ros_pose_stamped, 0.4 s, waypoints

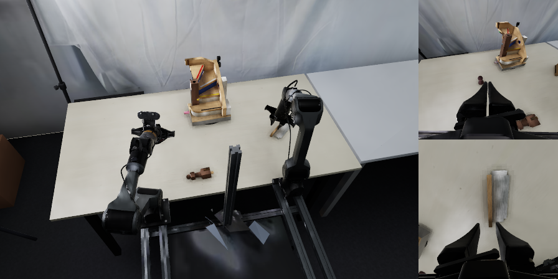R 322 -337 72, 10 7 -99, -76 -64 -12, 32. L 243 227 262, 82 -22 -53, -26 -96 -1, 0. Camera -560 166 1146, 62 -12 -78, -18 -98 0
right_pose: {position: {x: 0.3223, y: -0.3370, z: 0.0717}, orientation: {x: -0.906, y: 0.418, z: -0.029, w: 0.051}}
right_gripper: {position: 0.0319}
left_pose: {position: {x: 0.2430, y: 0.2272, z: 0.2616}, orientation: {x: 0.867, y: -0.119, z: 0.481, w: 0.060}}
left_gripper: {position: 0.0000}

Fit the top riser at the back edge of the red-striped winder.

right_pose: {position: {x: 0.3168, y: -0.3372, z: 0.0668}, orientation: {x: -0.903, y: 0.427, z: -0.018, w: 0.048}}
right_gripper: {position: 0.0320}
